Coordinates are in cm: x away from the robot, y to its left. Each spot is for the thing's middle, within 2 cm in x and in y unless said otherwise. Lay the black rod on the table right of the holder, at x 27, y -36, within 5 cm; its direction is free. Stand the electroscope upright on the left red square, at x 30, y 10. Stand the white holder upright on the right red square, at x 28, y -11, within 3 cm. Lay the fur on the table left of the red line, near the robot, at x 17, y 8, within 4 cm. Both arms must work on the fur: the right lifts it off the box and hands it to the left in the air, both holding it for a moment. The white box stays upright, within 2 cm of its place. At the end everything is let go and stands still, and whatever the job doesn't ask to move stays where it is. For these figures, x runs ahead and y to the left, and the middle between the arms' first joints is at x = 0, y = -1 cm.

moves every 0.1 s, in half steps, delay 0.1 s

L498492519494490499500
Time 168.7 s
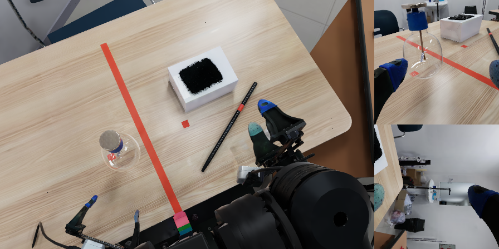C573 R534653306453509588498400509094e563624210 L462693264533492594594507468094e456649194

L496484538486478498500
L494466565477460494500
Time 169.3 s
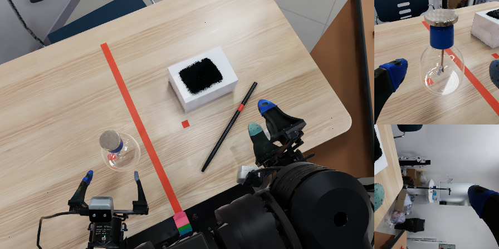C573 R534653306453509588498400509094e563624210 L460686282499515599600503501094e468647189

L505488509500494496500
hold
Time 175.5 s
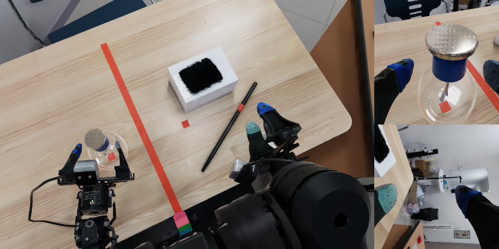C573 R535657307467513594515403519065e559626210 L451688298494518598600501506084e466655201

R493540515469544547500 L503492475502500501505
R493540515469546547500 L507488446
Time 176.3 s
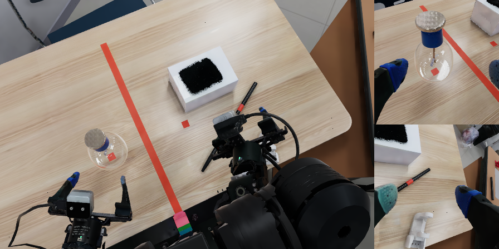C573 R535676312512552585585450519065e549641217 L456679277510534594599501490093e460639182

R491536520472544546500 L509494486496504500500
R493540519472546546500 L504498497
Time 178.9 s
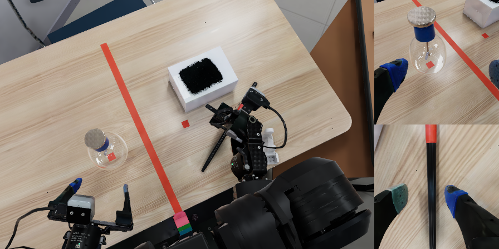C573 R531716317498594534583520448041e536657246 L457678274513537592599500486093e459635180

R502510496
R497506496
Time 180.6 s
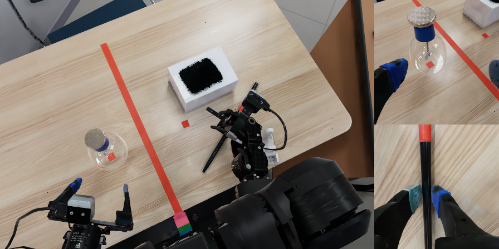C573 R532718317500594533583519447011e538657247 L457678274513537592599500486093e459635180

R495494497499498502491
R495482497499498502491
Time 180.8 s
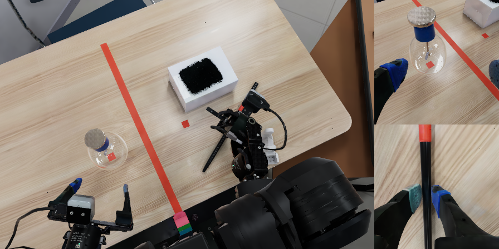C573 R532718317500594533583519448011e538657247 L457678274513537592599500486093e459635180

R518462513497500496491e529502514
R545446532498500490491e541504530
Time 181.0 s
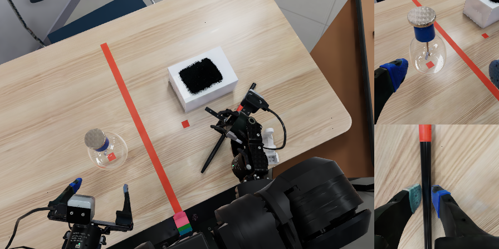C573 R531717316498595531583519448011e539657247 L457678274513537592599500486093e459635180

R578460560498498486491
R591482575496500485491
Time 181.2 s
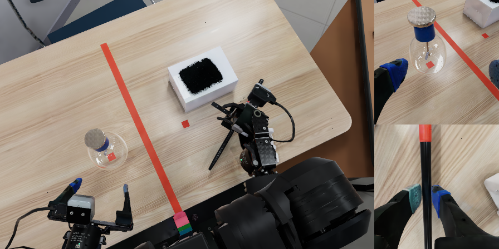C573 R537713319502596529584514448011e543658251 L457678274513537592599500486093e459635180

R603500577493502481491
R594508568491500482491e510490582
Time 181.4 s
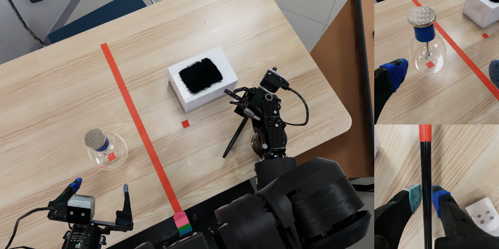C573 R547712327508596527585508448011e547657259 L457678274513537592599500486093e459635180

R559528543493500490491e489492557
R526544521
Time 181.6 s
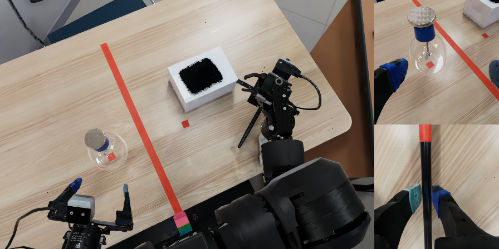C573 R556713334513596525585502448011e548657266 L457678274513537592599500486093e459635180

R507536503
R499520497
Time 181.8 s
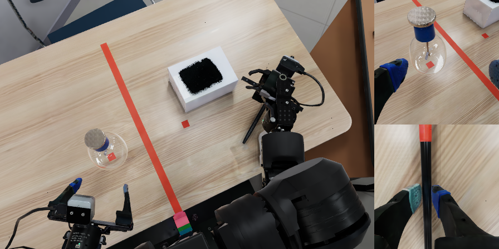C573 R559717335515596524585500448011e548656269 L457678274513537592599500486093e459635180

R496502505
R496500503
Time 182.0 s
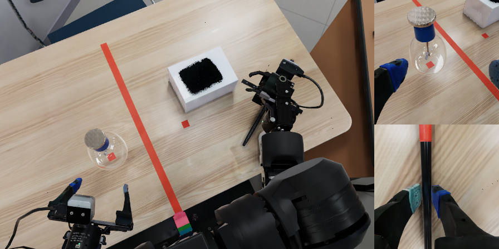C573 R559719335515596524585500448011e547656269 L457678274513537592599500486093e459635180

hold
hold
R497484501502500501540
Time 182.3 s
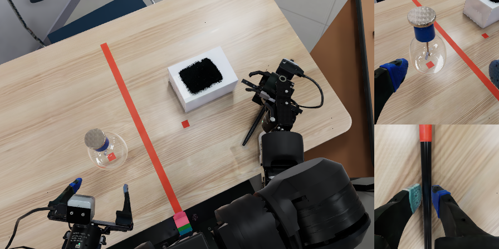C573 R559719335515596524585500448011e547656269 L457678274513537592599500486093e459635180

R497466501502500501540
R501426489504482500540
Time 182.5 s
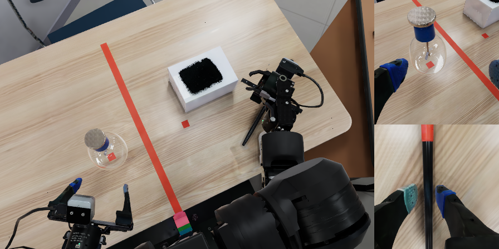C573 R558717335513596524585501448030e548656269 L457678274513537592599500486093e459635180

R501402470504464497526
R503426427509450495513
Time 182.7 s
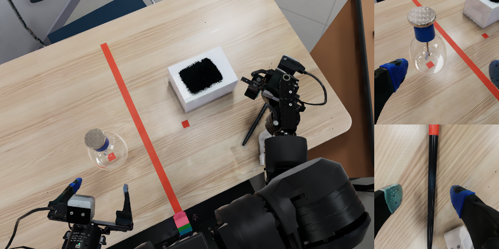C573 R557709332509596524589503454058e550656265 L457678274513537592599500486093e459635180

R496460390511442496505
R497494355502446496500
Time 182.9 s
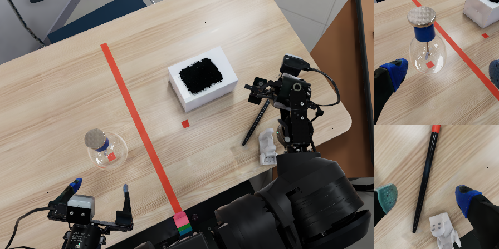C573 R557702325506595531596503473066e556655255 L457678274513537592599500486093e459635180

R495498359504452497500
R497498393503464499500
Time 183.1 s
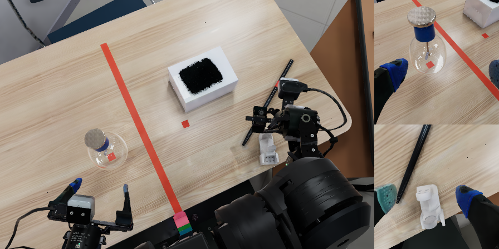C573 R557702311501595532600502492066e559652240 L457678274513537592599500486093e459635180

R497498421501476498500
R498496466503488499500
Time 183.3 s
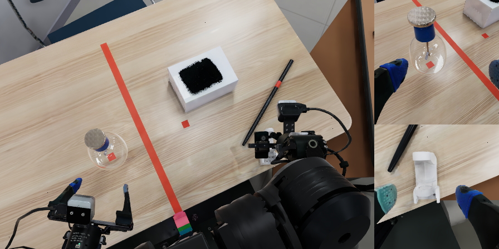C573 R557703300497595532600502503066e561647230 L457678274513537592599500486093e459635180

R498498486e514484489
Re513492500
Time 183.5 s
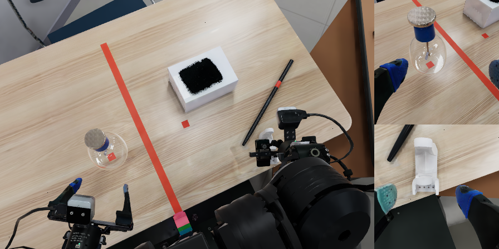C573 R556702298496594533600502506066e562644227 L457678274513537592599500486093e459635180

hold
hold
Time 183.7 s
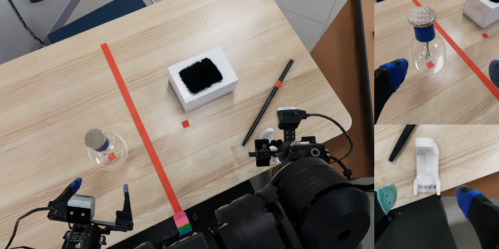C573 R556702298496594533600502506066e563644227 L457678274513537592599500486093e459635180

hold
hold
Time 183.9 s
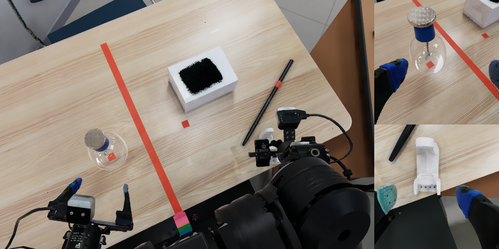C573 R556702297496594533600502506066e563644227 L457678274513537592599500486093e459635180

hold
hold
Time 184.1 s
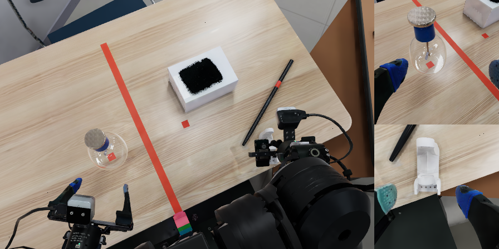C573 R556702297496594533600502506066e563644227 L457678274513537592599500486093e459635180

hold
R500514504
R499528511
R499554517
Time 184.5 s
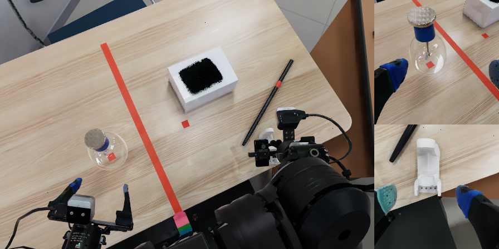C573 R556704298496594533600502506066e563644227 L457678274513537592599500486093e459635180

R498568528500502500500
R499562522e503520537
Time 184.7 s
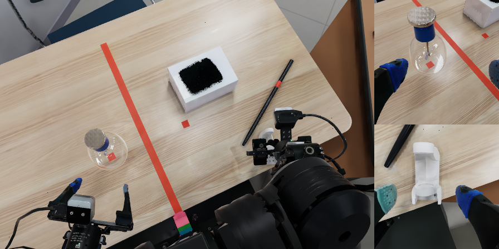C573 R556709300496594533600502506066e562646230 L457678274513537592599500486093e459635180

R499550517e505514531
R502532510
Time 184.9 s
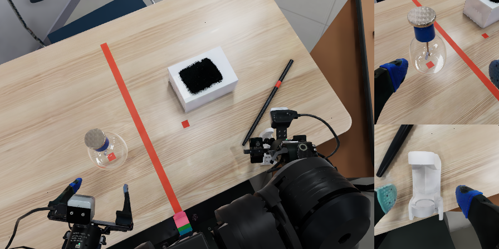C573 R556715302496594533600502506066e562648233 L457678274513537592599500486093e459635180

R499518506
R501508503
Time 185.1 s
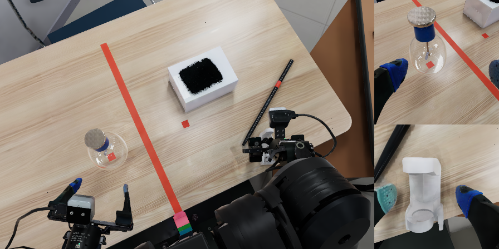C573 R556718303496594533600502505066e562649235 L457678274513537592599500486093e459635180

R499502502
hold
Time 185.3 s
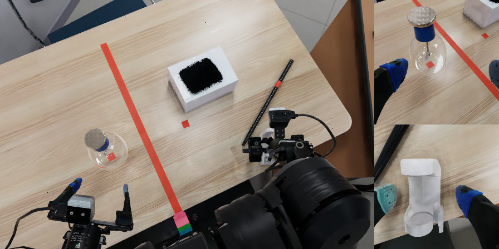C573 R556718303496594533600502505066e562649235 L457678274513537592599500486093e459635180

hold
R499502502500500500460
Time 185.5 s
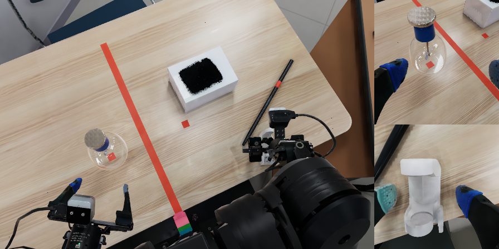C573 R556718303496594533600502505066e562649235 L457678274513537592599500486093e459635180

R499502502500500500460
R499502502500500500460
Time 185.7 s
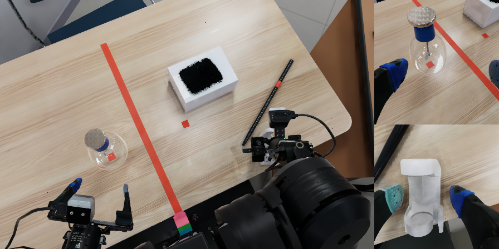C573 R556718303496594533600502505044e562649235 L457678274513537592599500486093e459635180

R500502500500500500465
R500502500500500500465
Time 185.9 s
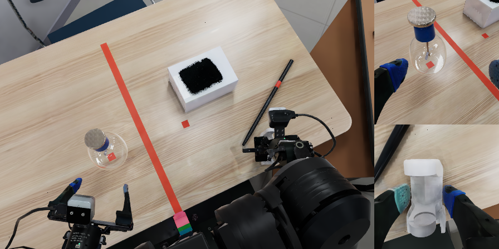C573 R556718303496594533600502505036e562649235 L457678274513537592599500486093e459635180

R500502500500500500465
R500486500
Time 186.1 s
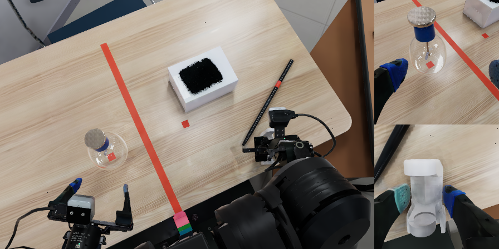C573 R556718303496594533600502505036e562649235 L457678274513537592599500486093e459635180

R500472500
R457466513501496498490
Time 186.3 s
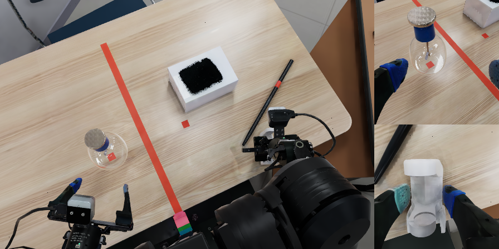C573 R555717303496594533600503506036e562649235 L457678274513537592599500486093e459635180

R415470522501492498490
R374480534503488504490
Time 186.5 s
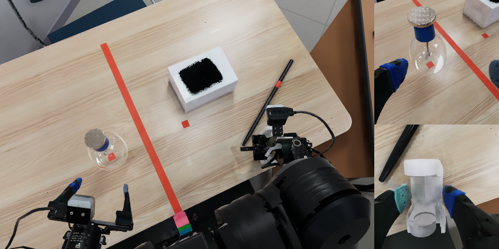C573 R551714304498595532600500507036e561650236 L457678274513537592599500486093e459635180

R362492535503488504490
R360498532501488503490e453530558
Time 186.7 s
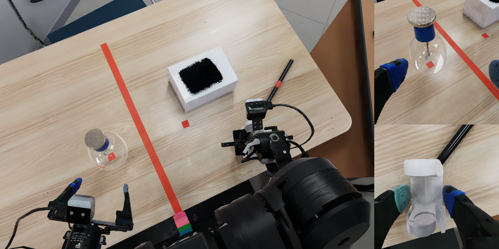C573 R539712307496595532599500511036e557652239 L457678274513537592599500486093e459635180

R362500531501488503490e453526564
R368500531502486501490
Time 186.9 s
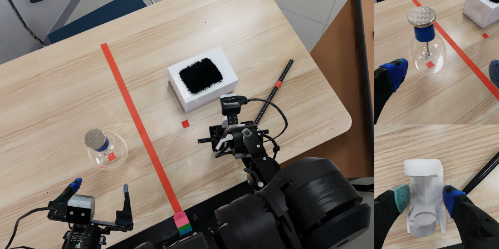C573 R525712310494594532599501515036e552655245 L457678274513537592599500486093e459635180

R368500531499488502490
R404520521499492502490
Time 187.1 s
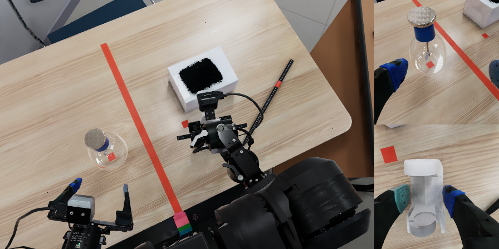C573 R512712313493594532598501520036e546657251 L457678274513537592599500486093e459635180

R440538514500494500490e470502541
R478538501e496500527
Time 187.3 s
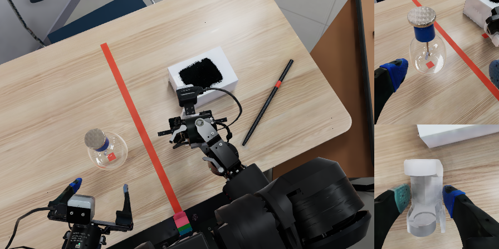C573 R502714315490594533597503522036e540658255 L457678274513537592599500486093e459635180

R498522499
R501506507
